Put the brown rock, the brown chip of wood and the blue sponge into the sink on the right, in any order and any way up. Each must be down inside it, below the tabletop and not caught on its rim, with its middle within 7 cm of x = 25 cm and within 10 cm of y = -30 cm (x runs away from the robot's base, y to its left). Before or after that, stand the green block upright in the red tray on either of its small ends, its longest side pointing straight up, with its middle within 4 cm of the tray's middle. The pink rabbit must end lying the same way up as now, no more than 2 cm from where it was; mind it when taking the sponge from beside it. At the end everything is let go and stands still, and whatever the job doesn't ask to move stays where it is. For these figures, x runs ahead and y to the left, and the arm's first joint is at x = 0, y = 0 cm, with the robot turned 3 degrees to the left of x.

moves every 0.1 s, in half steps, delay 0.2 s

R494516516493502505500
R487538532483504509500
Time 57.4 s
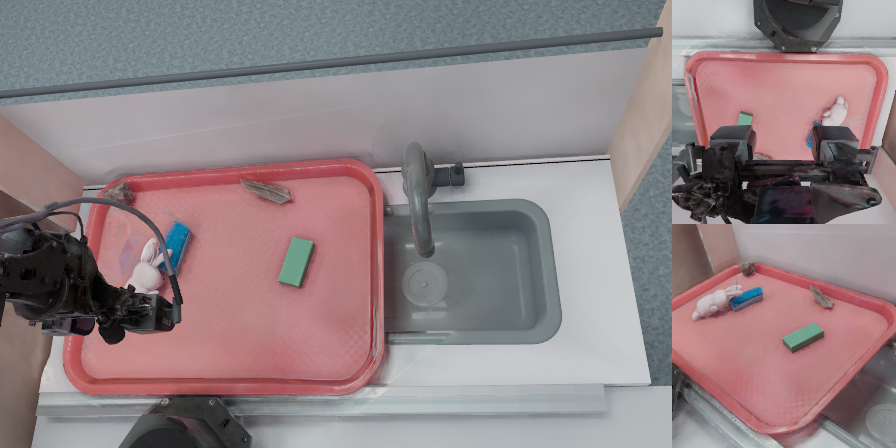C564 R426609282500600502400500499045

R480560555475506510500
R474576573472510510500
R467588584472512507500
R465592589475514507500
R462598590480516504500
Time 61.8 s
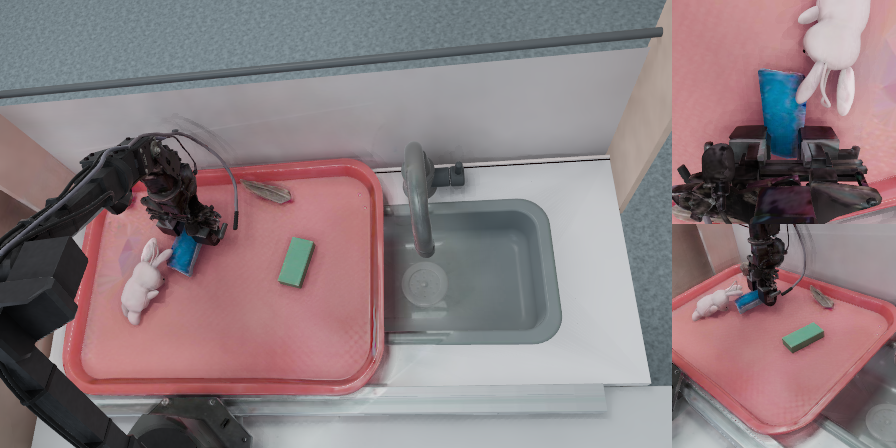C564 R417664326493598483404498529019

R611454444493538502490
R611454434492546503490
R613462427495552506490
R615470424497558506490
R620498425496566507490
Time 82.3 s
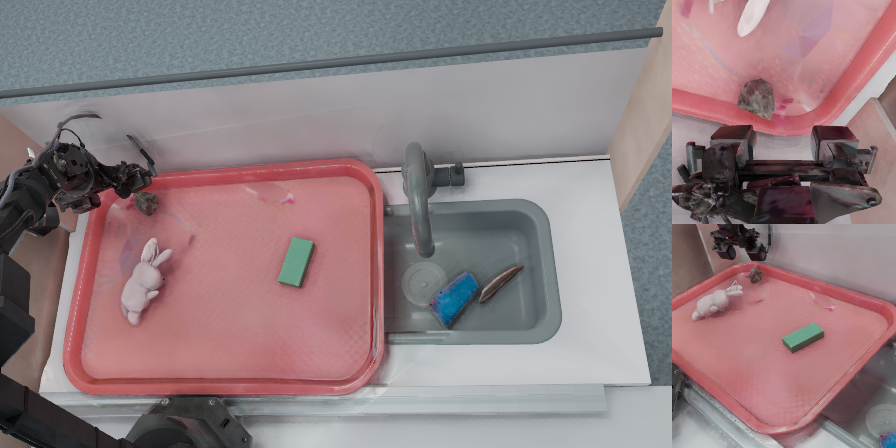C564 R390657338490595529406500465045

R524502500488512495500
R550506499477526493500
R547516499477524493500
R540530498481520494500
R524546495489510498500
R512556489493504499500
R508548491
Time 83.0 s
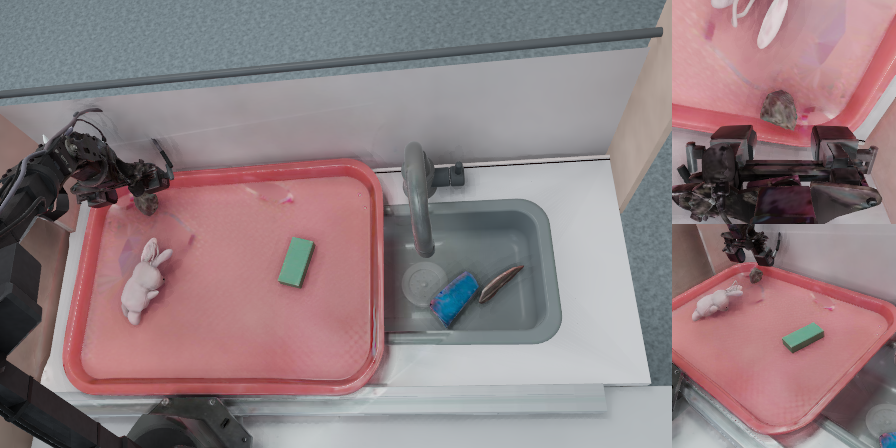C564 R396661339497598518402501479045

R509536490
R508520494496502499460
R508510497499502499460
R507508495499502499467
R507508495496500499467
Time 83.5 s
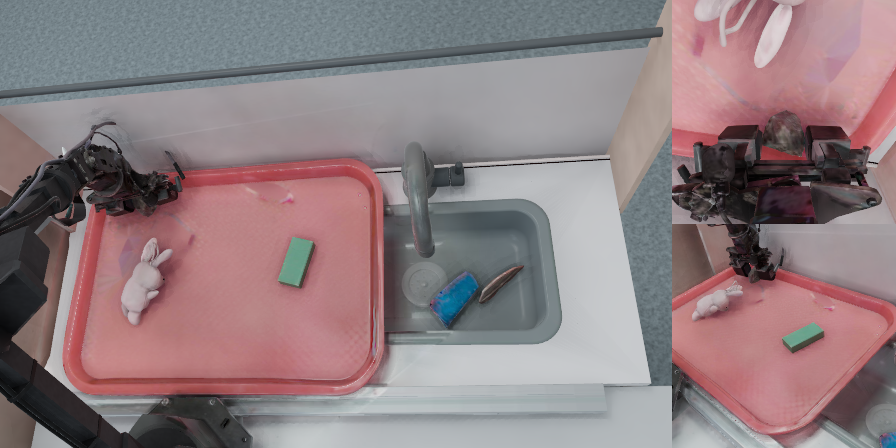C564 R396666339497598518402500479034

R507506495497500500467
R507506495
R506506497
R504504496
R506504497
R506504497
R503504497
R504502498
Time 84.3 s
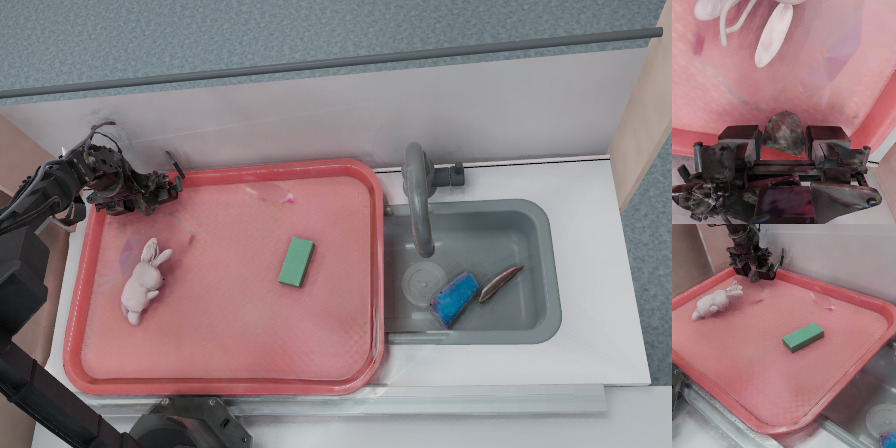C564 R396666339497598519402501479034

R503502497
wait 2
R506468497503502506490
R508436494505504513490
R520432483504512522490
R524434479504514531490
R547442467509518538490
R563446460513522542490
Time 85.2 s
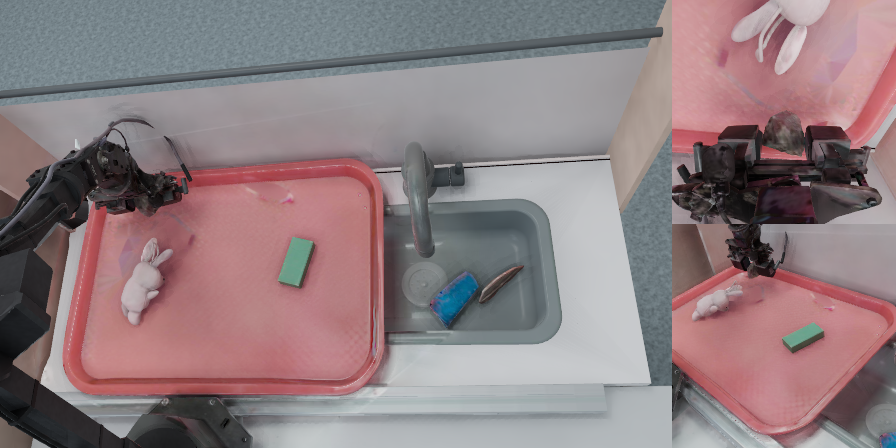C564 R401659335484597518402487484034

R586454459520514532490
R597464461522502520490
R608490458513488512490
R617510455509478508490
R620504455517494508490
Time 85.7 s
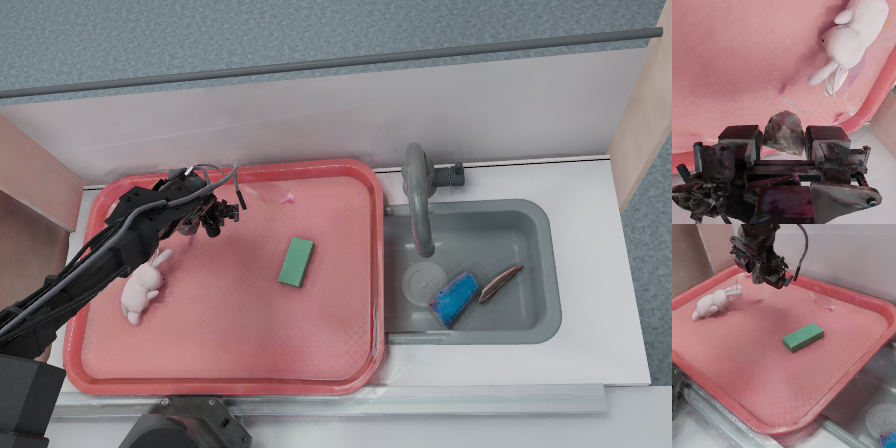C564 R424653322462588527408467480034

R620494455524510509490
R621484453530522506490
R625480454533532500490
R626488450527530494490
R626496444520524493490
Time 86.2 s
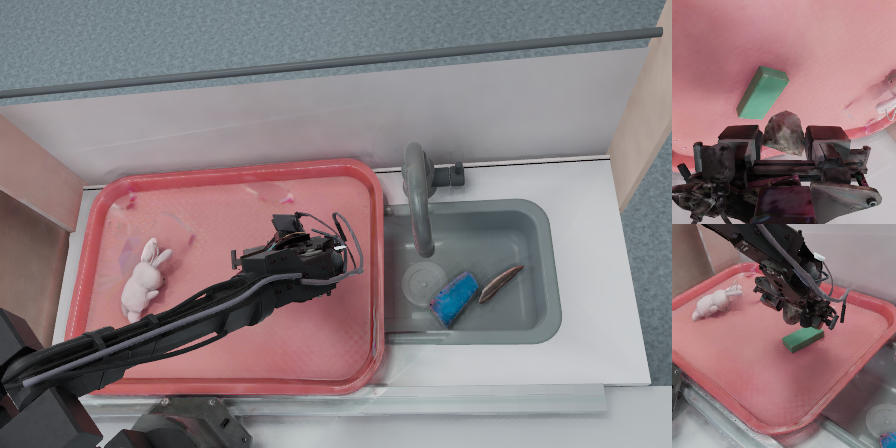C564 R455654309462580547408469477034

R622510454515518492490
R622520467514514488490
R616532494513508485490
R613538516513504482490
R592540548513494482490
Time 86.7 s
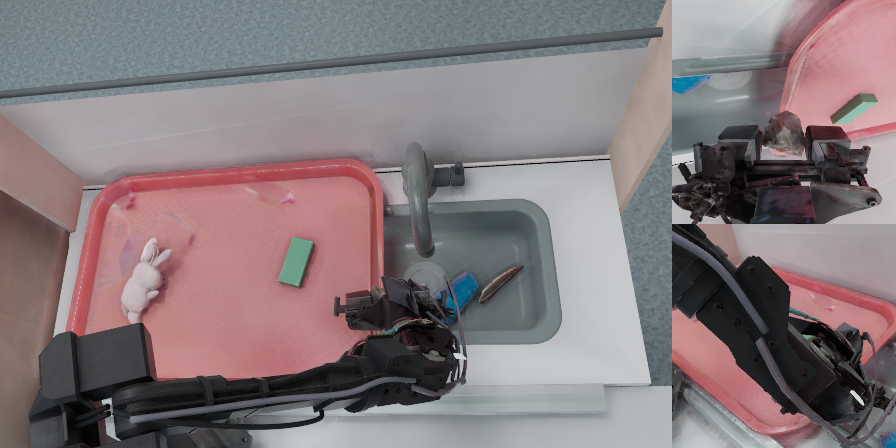C564 R484661297476576561403479488034

R576540571515486481490
R555540582510486480490
R535542586503488481490
R514540580495492482490
R505542569491498481490
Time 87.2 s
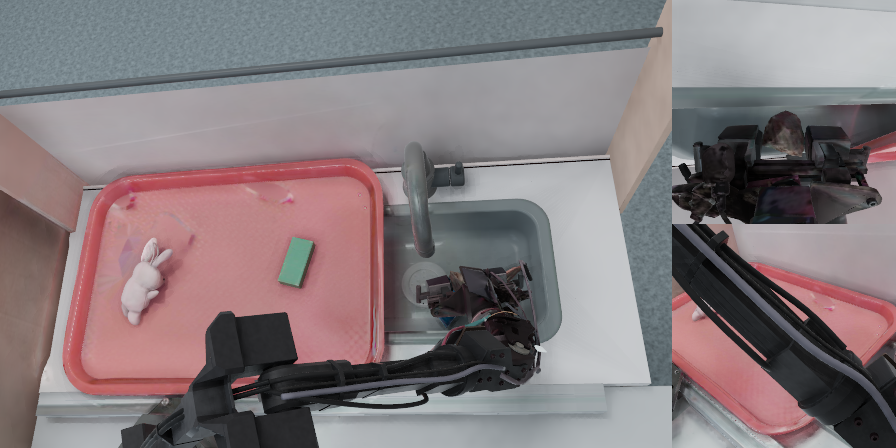C564 R501673308483573566402493482034

R498532550492498485490
R495522538495498490490
R499506528500498494514
R501496523501498496512
R500496521501496496509
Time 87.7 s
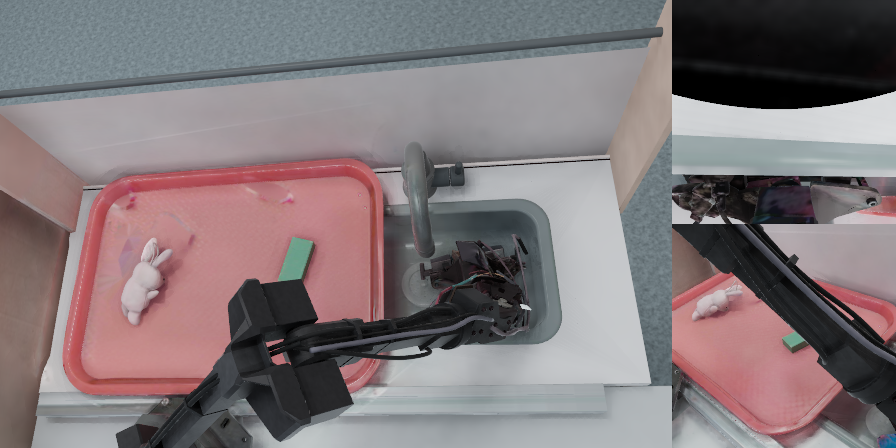C564 R502682315490579561401500484035

R502490521
R502488521
R502486521
R499490516
R502492510
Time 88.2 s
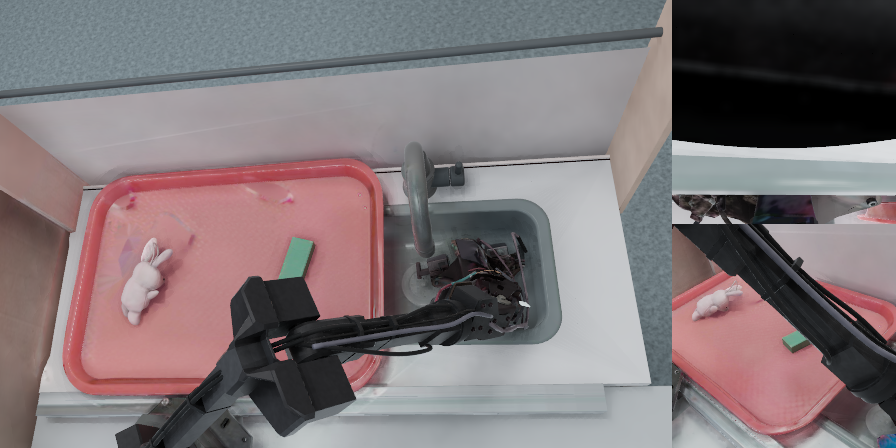C564 R502683317490579561402501482044

R502494504
R501496501
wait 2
R505464483502508504500
R511432464503516506500
R503426449502524513500
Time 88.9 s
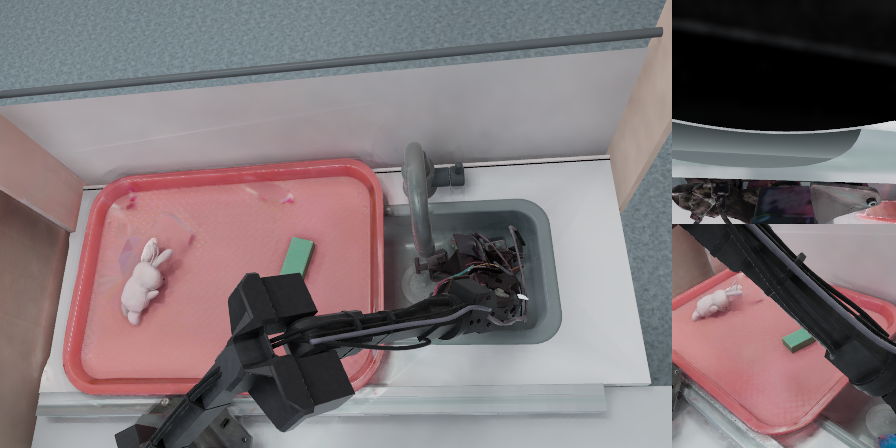C564 R502681318491579561401501484044

R497440429500532524500
R467452427495532536500
R443448435492530539500
R422444458481524526500
R410446475470518516500
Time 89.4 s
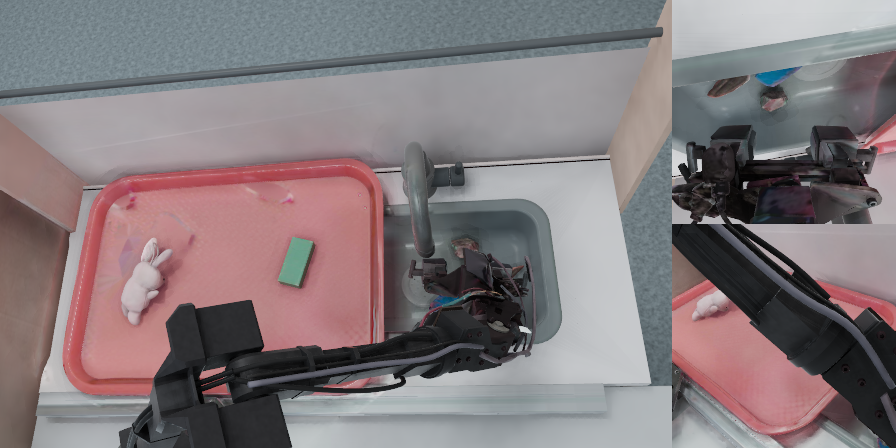C564 R497665305490577562403477512044

R395456491462508500500
R386464510460498491500
R378474524464486483500
R380480531469480477500
R390488535480486477500
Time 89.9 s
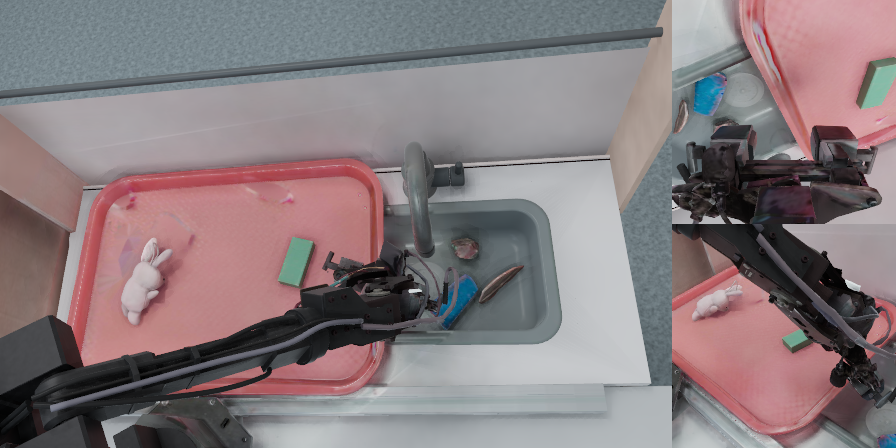C564 R471655304493593535407481531044

R403490536490490475500
R426504525496492480500
R444514520502490486500
R465544503496496496500
R477568493490498505500
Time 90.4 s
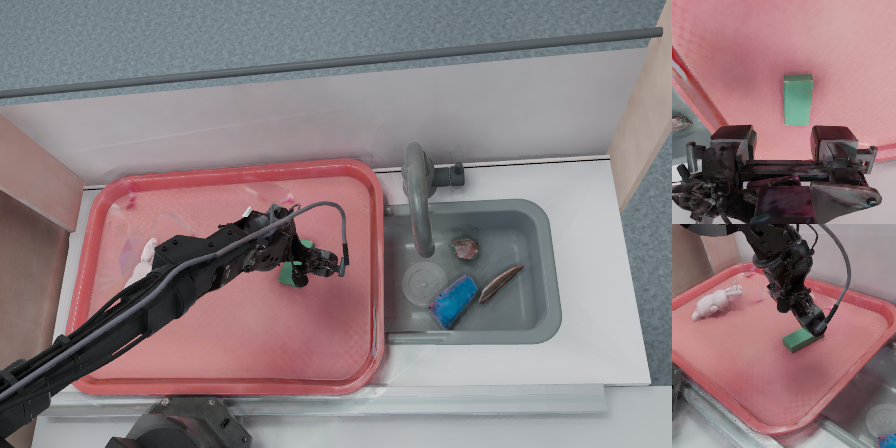C564 R450654312508596526404500529044

R488550489490498505500
R495522490493498502500
R498506496
R498504496
R498504496
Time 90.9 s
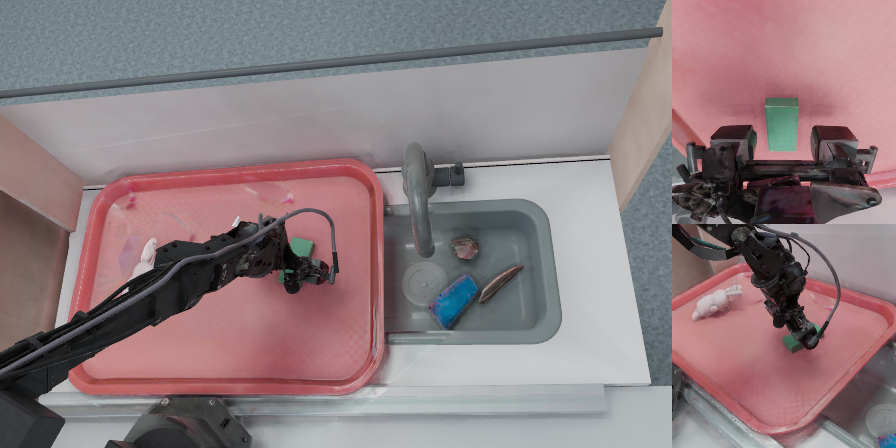C564 R448662311507597524404500528044

R498504496
R500504497
R500502497
R499502499
hold
R503514497
R510528495499498499500
R507528495
R501522496
R503510497501504501460
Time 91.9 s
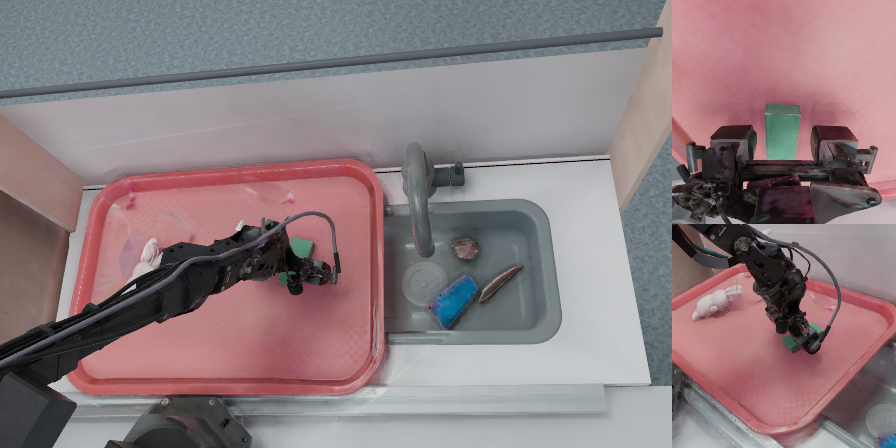C564 R448666311507597523403501524044

R503504497501504501460
R504500498500504500471
R504500498500502500472
R504500498500502500472
R503500497499502501472
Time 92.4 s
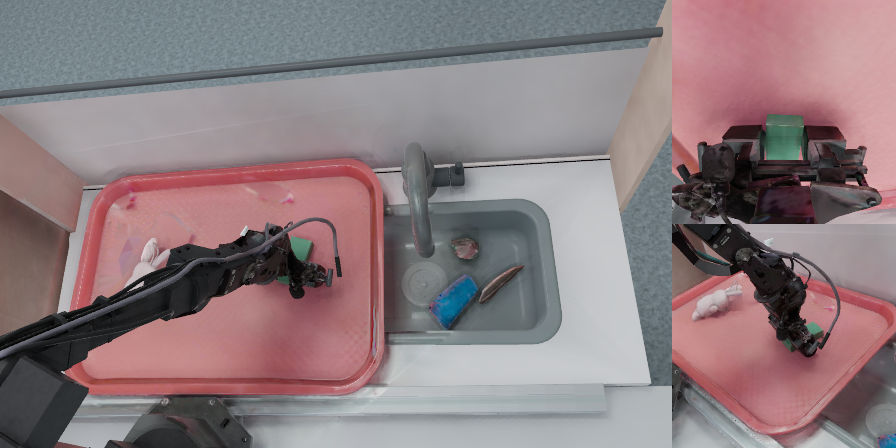C564 R448667311507597524403501524028

R504500498
R504500498
hold
hold
hold
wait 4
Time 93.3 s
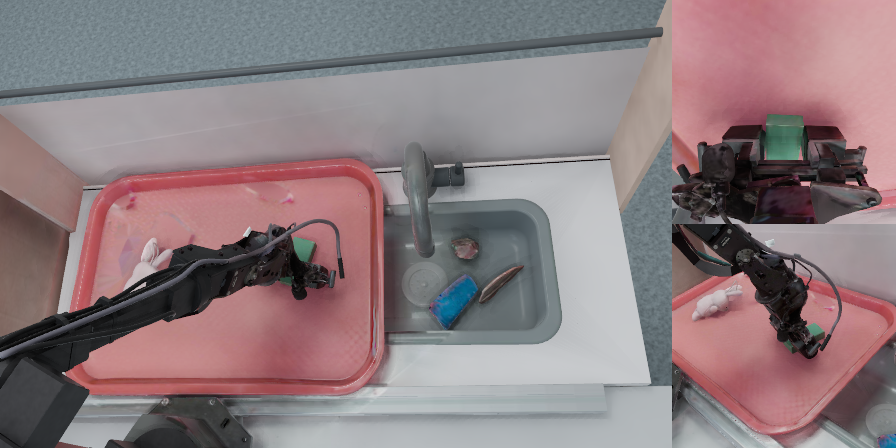C564 R448667311507597524403501525028

R502468510507508501490
R508436521511514502490
R498442514506526517490
R491458513504536528490
R475488501490548547490
R466502499480554560490
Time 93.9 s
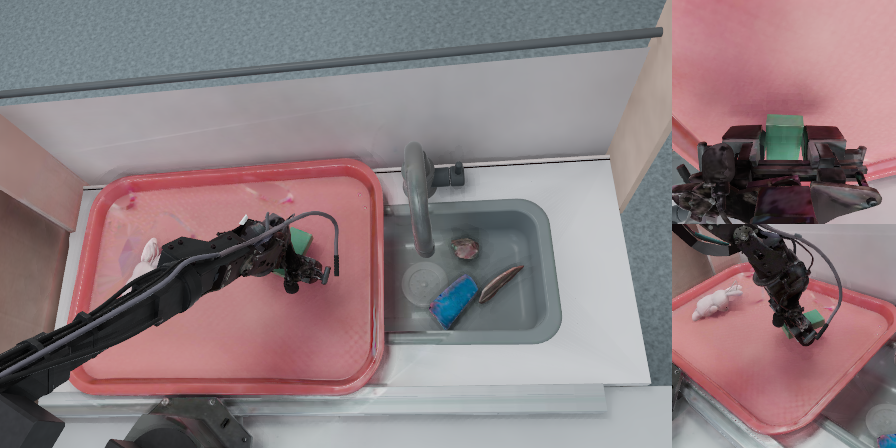C564 R447660312498597523410488542028

R465494503479552562490
R467484500479550562490
R469478504480546563490
R471480506479544565490
R472484501473540565490
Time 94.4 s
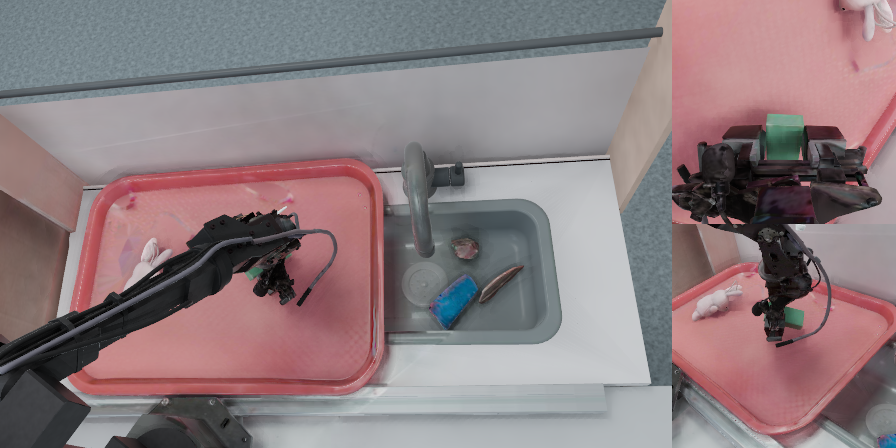C564 R439656313453587517456460581028

R470488500471536565490
R472490501469534567490
R474490498466530567490
R480494498468524562490
R483496501470520557490
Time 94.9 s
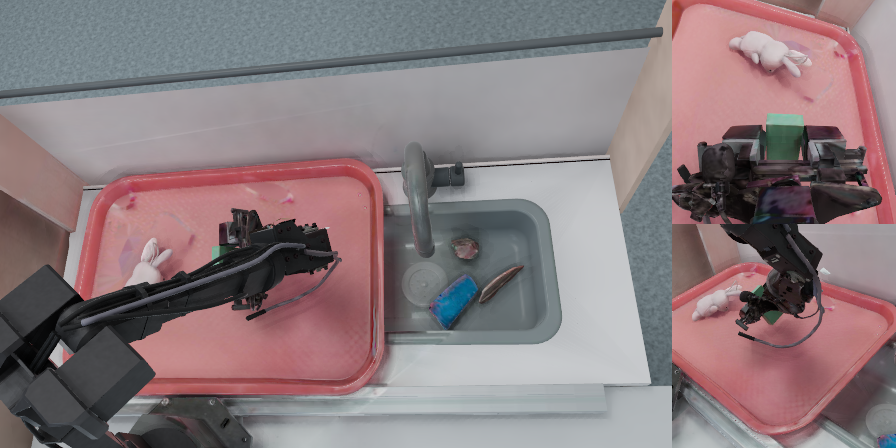C564 R432653313416551520508476597028

R490510502479514541490
R494520500488508525490
R500524500495504512490
R501524501
R502512504501500499518
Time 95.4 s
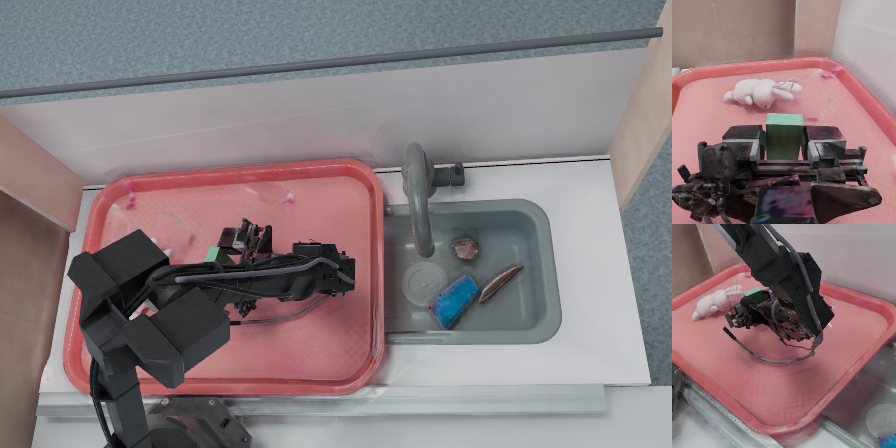C564 R431657313406526524524497597028

R500504503501500499518
R500502503501500499514
hold
hold
hold
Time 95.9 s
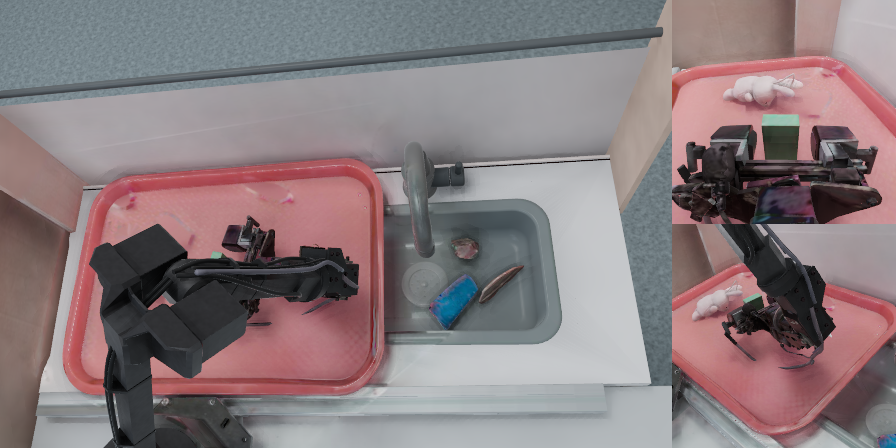C564 R431658313406525524524497597045

hold
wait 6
R514480496500500492500
R528460493501496484500
R538448491497496473500
R540444488494498468500
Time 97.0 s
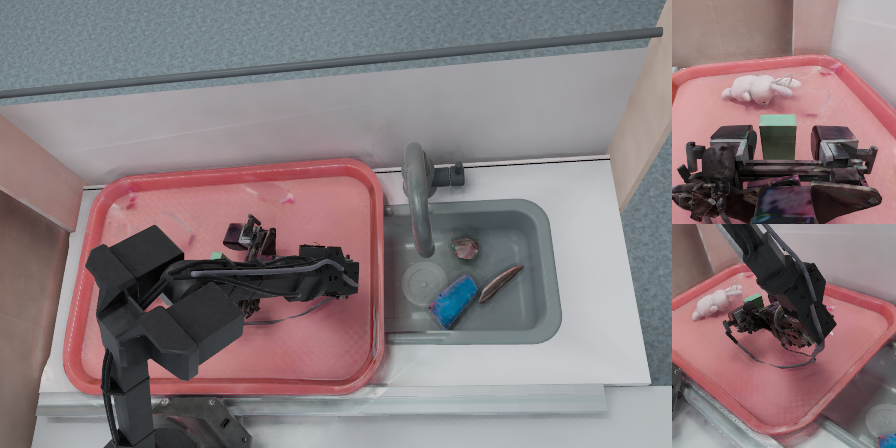C564 R433656314408530523523496597045

R531438490494498459500
R524434492492498452500
R514444494495500461500
R507458495499500472500
R501480496498498485500
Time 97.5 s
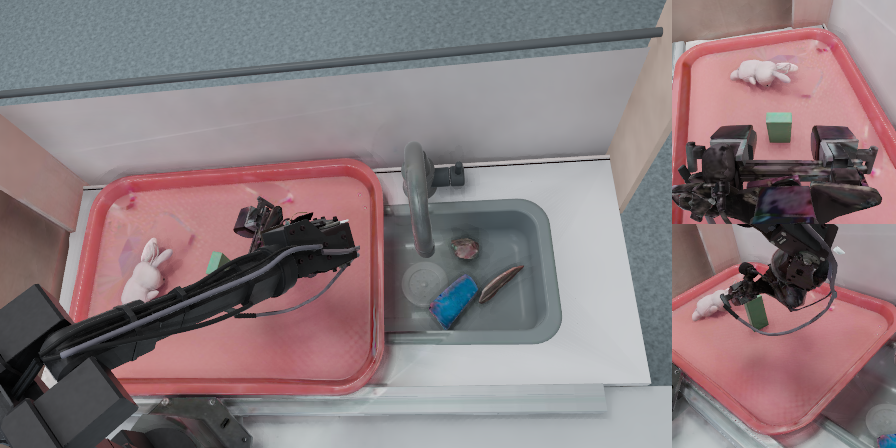C564 R440641312423559522524496597045

R500492497500498494500
hold
hold
hold
hold
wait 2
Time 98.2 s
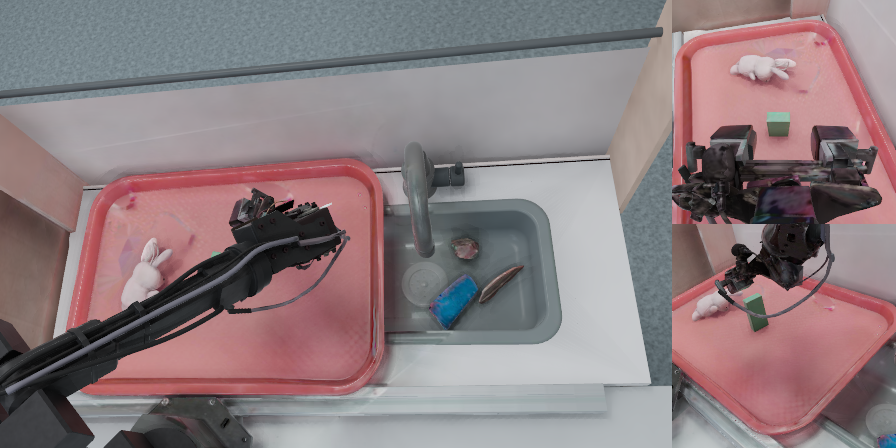C564 R440639311426564521523495597045

hold
hold
hold
hold
hold
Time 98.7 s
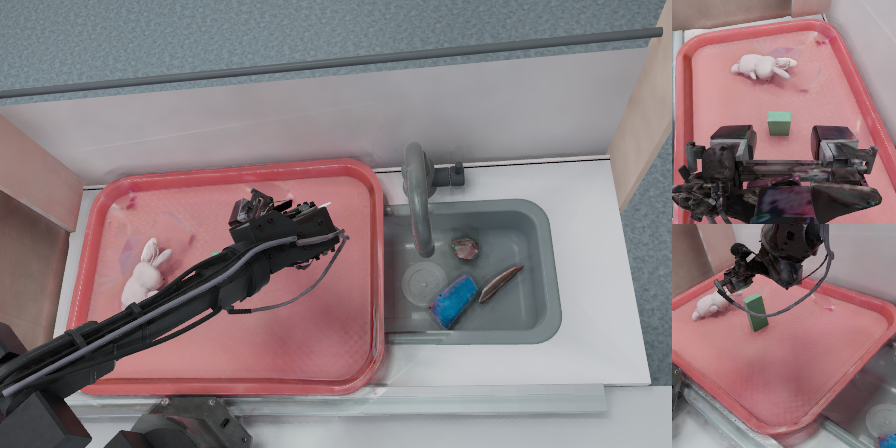C564 R440639311426564521523495597045

hold
hold
hold
hold
hold
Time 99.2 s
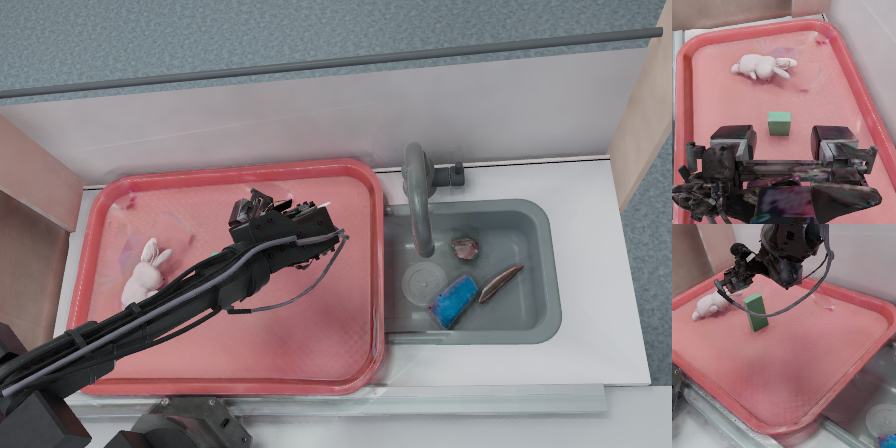C564 R440639311426564521523495597045

done
